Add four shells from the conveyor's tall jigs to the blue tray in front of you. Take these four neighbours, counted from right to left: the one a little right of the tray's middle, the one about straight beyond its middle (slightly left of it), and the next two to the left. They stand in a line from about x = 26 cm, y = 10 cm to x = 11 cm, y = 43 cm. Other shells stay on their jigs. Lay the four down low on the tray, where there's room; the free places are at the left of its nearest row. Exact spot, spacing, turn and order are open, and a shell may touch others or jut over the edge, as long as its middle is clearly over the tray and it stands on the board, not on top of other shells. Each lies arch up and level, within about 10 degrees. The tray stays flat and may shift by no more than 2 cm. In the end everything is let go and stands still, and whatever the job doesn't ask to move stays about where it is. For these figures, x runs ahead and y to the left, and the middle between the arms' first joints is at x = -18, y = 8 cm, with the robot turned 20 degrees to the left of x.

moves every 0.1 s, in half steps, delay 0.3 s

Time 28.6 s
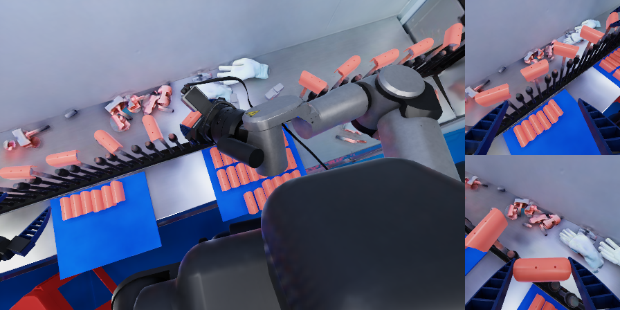C576 R471649312440565546561501579075e577604299 L385632253524558578596501471102e420606160

R543436420502462500504
R543436420502460500500
R523458456503478503500
R508482492503496503500
R501500496
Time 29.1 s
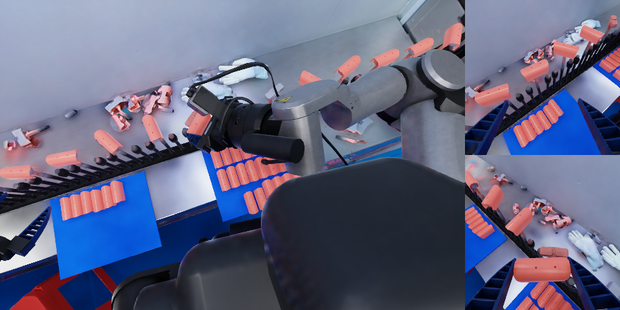C576 R479632296430566529539501592074e585596300 L385632253524558578596501471102e420606160

hold
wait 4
R500506498500498500500e504504499
R503522495499494498500e509512496
R508548492498488493500e518524494
R516572487498482491500e525536490
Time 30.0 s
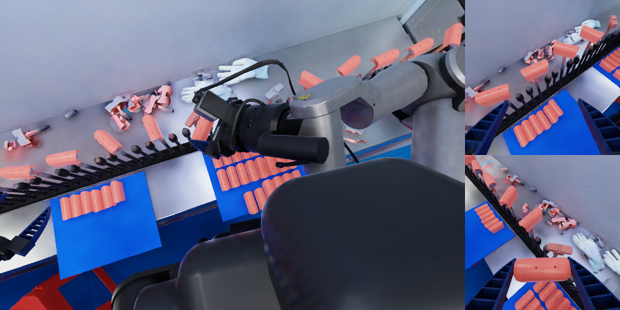C576 R480630295429564529537500593074e590594299 L385632253524558578596501471102e420606160

R521590483498480491500e535546484
R527606474496476491500e540554479
R532616461494472490500e544556474
R539620450494472492500e548558467
R542620438495470497500e551558461
